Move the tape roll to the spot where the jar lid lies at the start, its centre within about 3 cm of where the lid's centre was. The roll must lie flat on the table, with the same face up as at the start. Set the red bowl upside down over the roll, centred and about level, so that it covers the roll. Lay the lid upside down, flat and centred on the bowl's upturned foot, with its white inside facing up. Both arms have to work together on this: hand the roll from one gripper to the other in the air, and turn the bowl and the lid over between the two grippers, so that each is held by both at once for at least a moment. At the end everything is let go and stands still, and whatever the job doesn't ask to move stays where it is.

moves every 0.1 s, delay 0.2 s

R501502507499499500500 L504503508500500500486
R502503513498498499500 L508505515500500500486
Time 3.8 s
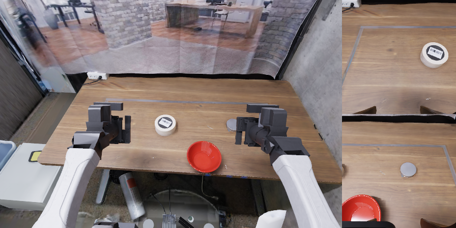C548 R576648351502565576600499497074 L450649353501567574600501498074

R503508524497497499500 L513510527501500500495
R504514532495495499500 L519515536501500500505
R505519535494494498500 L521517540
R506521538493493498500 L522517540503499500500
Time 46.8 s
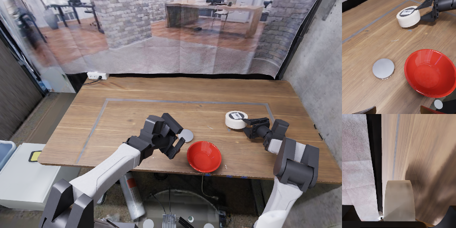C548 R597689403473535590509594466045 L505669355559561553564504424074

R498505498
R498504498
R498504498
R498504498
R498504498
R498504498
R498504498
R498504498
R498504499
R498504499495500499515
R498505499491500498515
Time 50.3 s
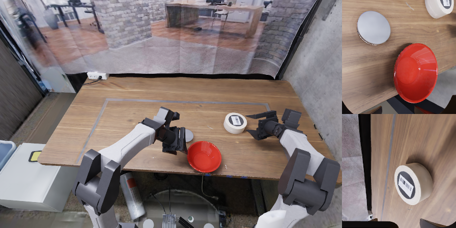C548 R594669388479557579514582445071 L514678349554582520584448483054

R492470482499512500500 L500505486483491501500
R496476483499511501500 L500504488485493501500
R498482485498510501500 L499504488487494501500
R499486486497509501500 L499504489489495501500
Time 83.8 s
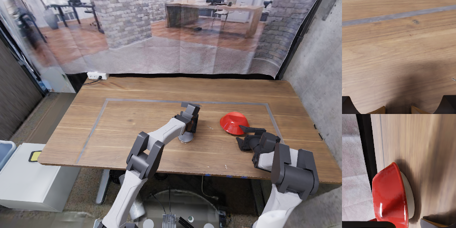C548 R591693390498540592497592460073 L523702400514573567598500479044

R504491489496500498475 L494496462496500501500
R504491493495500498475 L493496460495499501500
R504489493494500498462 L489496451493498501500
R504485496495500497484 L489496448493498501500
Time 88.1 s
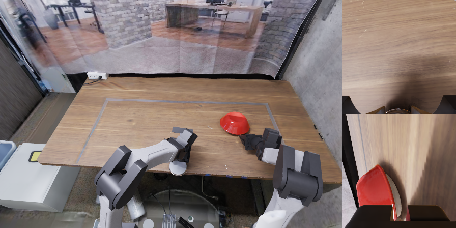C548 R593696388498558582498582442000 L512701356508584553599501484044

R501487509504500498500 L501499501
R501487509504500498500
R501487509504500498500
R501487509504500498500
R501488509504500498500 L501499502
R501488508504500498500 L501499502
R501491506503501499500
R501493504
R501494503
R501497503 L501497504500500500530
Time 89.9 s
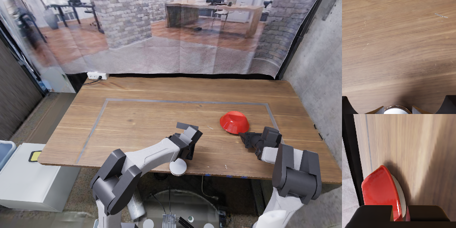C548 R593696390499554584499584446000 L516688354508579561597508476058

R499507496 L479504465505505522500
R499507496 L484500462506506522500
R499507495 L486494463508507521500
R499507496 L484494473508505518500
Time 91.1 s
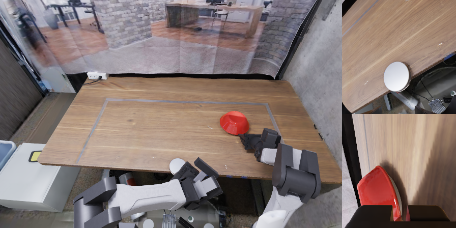C548 R593698389500555583499583445000 L511685323498562578574554459056

R500497501 L500504509519517516500
R500497501 L505503510519517516500
R500497501 L507503509519516517500
R500497501 L508503510519514518500
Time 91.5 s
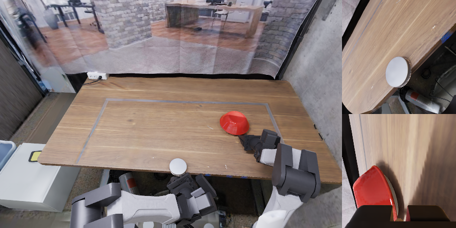C548 R593699389500556583499583444000 L507690322504551586556571456056

R500497501 L507506509519512521500
R500497501 L504509507518510523500
R500497501 L503509506518508524500
R500497501 L503508505518505524500
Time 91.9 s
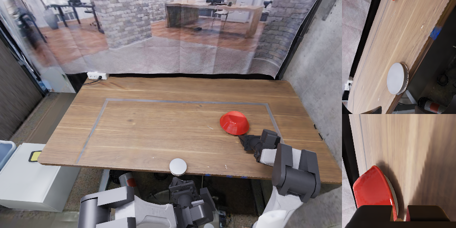C548 R593699389500556583499583444000 L509694323510537592536585462056

R500497501 L502508505518504524500
R500497501 L501506504517501523500
R500497501 L500504503515500521500
R500498501 L500500508512498515500
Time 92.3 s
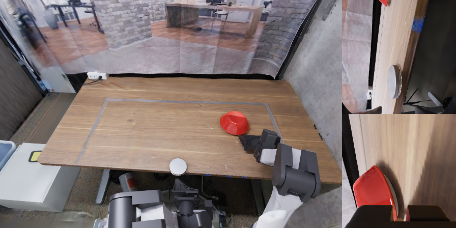C548 R593699389500556583499583444000 L510699324510525596512596474056

R500498501 L500499513510498511500
R500498501 L500498521507498507500
R500498501 L499499526505498505500
R500498501 L500498524503498503500
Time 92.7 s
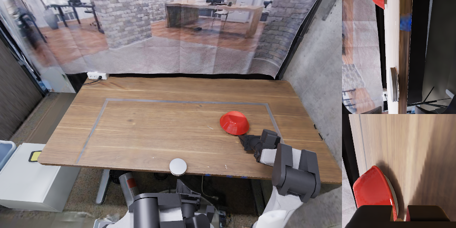C548 R593699389500556583498583444000 L511701327509517598500599483056

R500498501 L504500521
R500498501 L506502518
R500498501 L505505516500501503500
R500498501 L502507515500501504500
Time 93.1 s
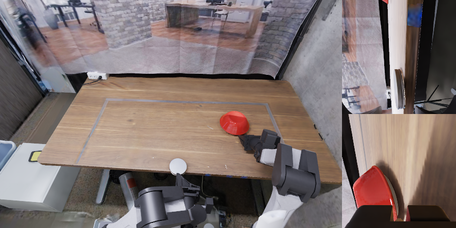C548 R593699389500556583498583444000 L510699333506514599502599486056

R500498501 L502508513499501504500
R500498501 L502508509499501504500
R500498501 L501507509499500504500
R500498501 L501508510500500504500
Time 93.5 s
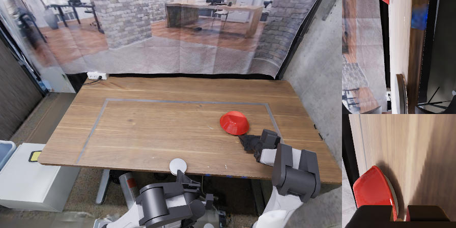C548 R593699389500556583498583444000 L511699337507514599501599486056

R500498501 L500508511500500504500
L500508509499500504500
R500498501 L500507506499500504500
L501507504499500504500
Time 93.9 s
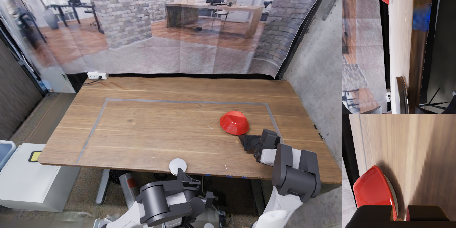C548 R593699389500556583498583444000 L511699339507514599501599486056

L501506503499500504500
L500507503499499504500
L500507503499499504500
L500507503499499504500
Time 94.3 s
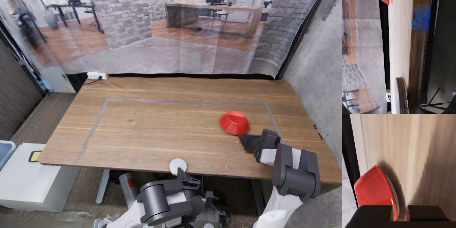C548 R593698389500555583499583445000 L511699339507514599502599486056

L499507503499499504500
L499507503499499504500
L499507502499499504500
L499507503499499505500
L499507503499499504500
L499507503499499504500
L499507502499499504500
L499507502499499505500
L499507503499499505500
L499507502499499504500
L499507502499499504500
L499507502499499505500
L499507503499499505500
L498507502499499505500
L499507503499499504500
L498507502499499505500
L498507502499499505500
L498507502499499505500
L498507502499499505460
L499507502499499505460
L498507502499499504460
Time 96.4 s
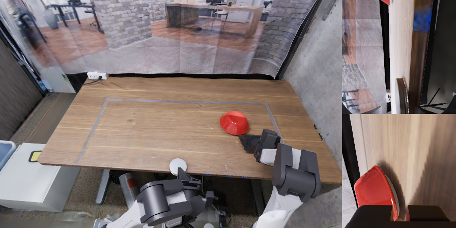C548 R593698389500555583499583445000 L512699339507514599502599486042

L498507502499499504480
L497507501499500504489
L497507501499500503489
L497507501499500503489
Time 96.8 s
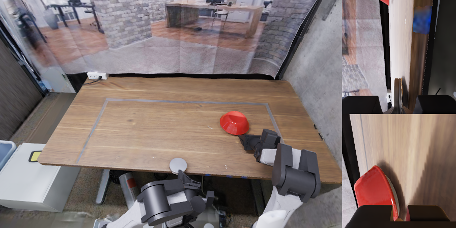C548 R593698389500555583499583445000 L512699339507513599501599486011

L497508501499500503490
L497508501499500503490
L497501501
L497495501
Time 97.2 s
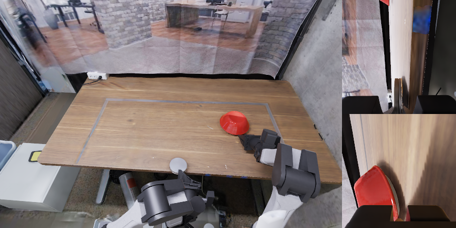C548 R593698389500555583499583445000 L512699339507513599500599487011

L497480504498500501490
L497466506498501499490
L497463507499501497490
L499464511498503493490
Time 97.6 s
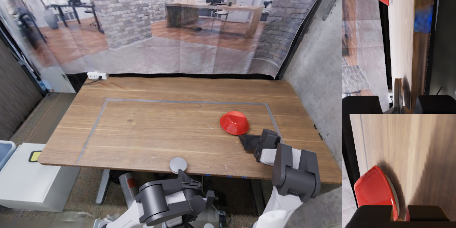C548 R593698389500555583499583445000 L512694340507514599499599486011

L500471515497505493490
L499479514496506494490
L503487516496506489490
L508495518495508484490
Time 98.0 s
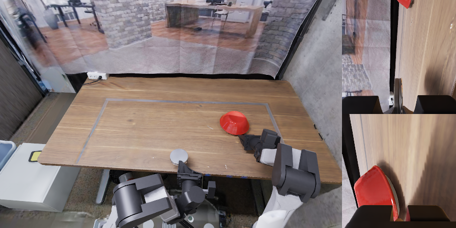C548 R593698389500555583499583445000 L512681345511512599510599487011

R500498495 L512501521494508480490
R501496490 L515499523494508476490
R499490482501499498530 L519496524494509472490
R498487475502498497530 L521494523494509470490
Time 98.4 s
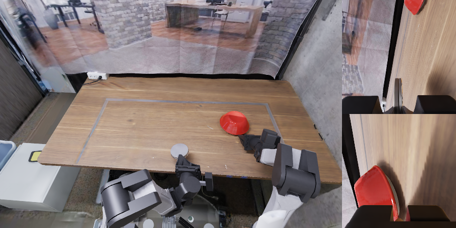C548 R593697389500555584499584445000 L513681351518515597524595481011

R492480478505495493524 L521493523493509470490
R487473485508492489500 L521493522493509470490
R484469493511490486500 L520492521493510470490
R482467497513489484500 L520492520492510471490
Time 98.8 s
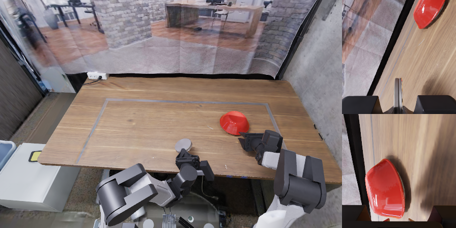C548 R590689384499551586504586449029 L517680358528516595547584472011

R476469497514488482500 L519490520492510471490
R474472496514487480500 L520488519491510470490
R473474494514487479500 L519486518491511470490
R475474495515488478500 L517487516490511471490
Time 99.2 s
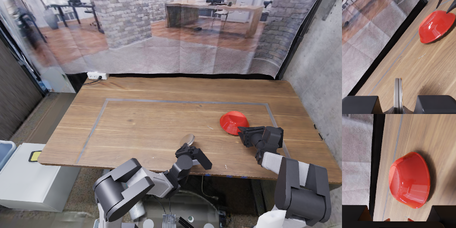C548 R584677384496539592524590463029 L521679366538514591565566463011

R476476494515489479500 L516486515489511472490
R478479493514490479500 L516485514489512472490
R478481493514491479500 L515484513488512472490
R477482492515491478500 L513483511488512472490
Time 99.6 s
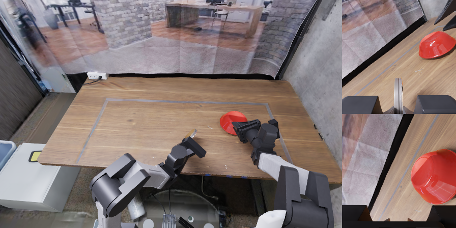C548 R575667384489527596545587481029 L524677372548512587576543452011

R476483491515491477500 L511484509486513473490
R476484491516491477500 L510485508486513474490
R478487491516492477500 L509485506485514475490
R480489491515493478500 L508485505484514475490
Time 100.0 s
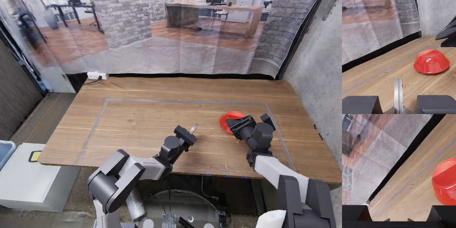C548 R566660382482517597561579497029 L525674376557509582579520443011

R479492491515494477500 L505487503483514476490
R478493491516494477500 L503489502481515477490
R478496491516494476500 L501492500480515478490
R478498490516494476500 L499494499479515479490
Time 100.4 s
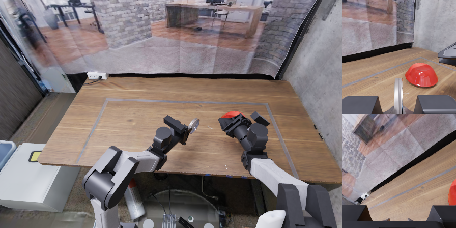C548 R556654379473507596577562517029 L524668380568504574574490433011

R480501491516495476500 L497497496478516480490
R480503491516495477500 L495499495476516481490
R480507491516495477500 L492500494475516482490
R480510492515496477500 L491499493476515483490
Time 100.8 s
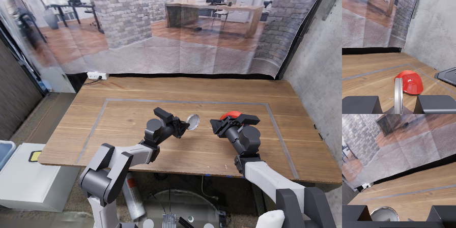C548 R547653377464500593585541533029 L521664382576501565561465429011

R487510495512498482500 L495501492480512487490
R491513497509499484500 L497503492482511489490
R495518499507500486500 L497504492484510491490
R495522498504500488500 L496504495485509492490
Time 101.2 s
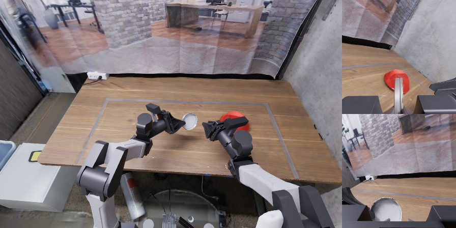C548 R539653374457496590588520543029 L517662381582501557548445431011

R494525498503500489500 L494504497487507494490
R497525499501500491500 L495503498489506495490
R498523500501501492500 L497504498490505496490
R499523500500501493500 L498504498491504496490
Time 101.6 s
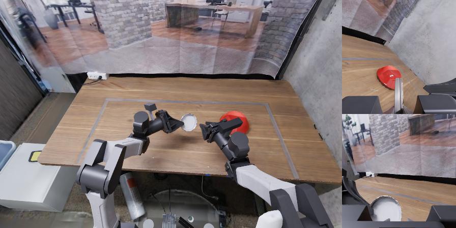C548 R536655373454496589588509546029 L515661380586501551539436434011

R498523499500500493500 L497505499491503497490
R497525499500500493500 L496505500491503497490
R499523499499501494500 L496505501493502498490
R500521499499501496500 L498505502494502498490
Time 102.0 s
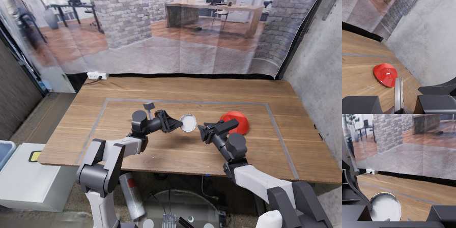C548 R535657373453497588588504547029 L515661379588501548535431436011

R502518500498502497500 L499506502495501499490
R504518500498502497500 L500506502496501499490
R504518500498502498500 L499505502496501499490
R504518500498502498500 L499505503497500500490
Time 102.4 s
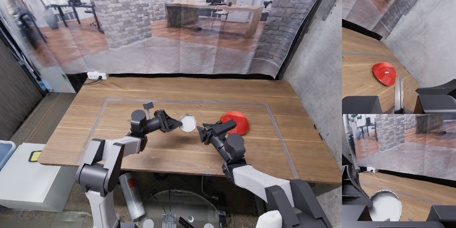C548 R534657373452497588588502548029 L514661379588501547534430437011

R503518500498502498500 L499505503497500500490
R503518500498502498500 L499505503497500500490
R503519500497502498500 L499505503497500500490
R503519500497502498500 L499505503497500500490
R503519500497502498500 L499505503497500500490
R503519500497502498500 L499505503
R503519500497502498500 L499504503
R503517500498501498500 L499504502
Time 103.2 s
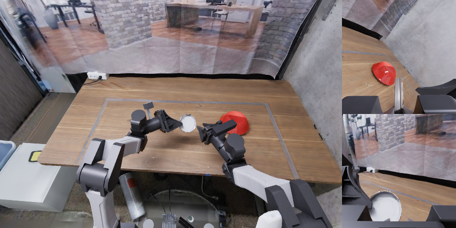C548 R534658373452497588588502548029 L514661379589501546533429438011

R502510500 L500502501
hold
R501496500
R501496500
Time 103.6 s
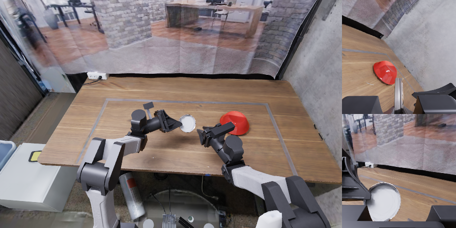C548 R535663373453501588588502547029 L514662379588502547534428439011

R501498500
hold
hold
hold
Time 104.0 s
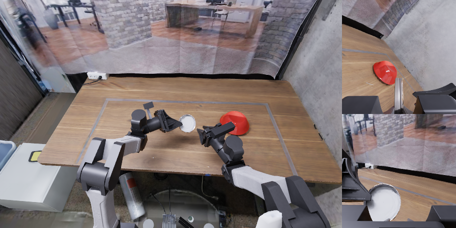C548 R535662373453499588588501547029 L514662380589502547534428439011

R495500511
R491500519
R488499525
R488493525
R491489518
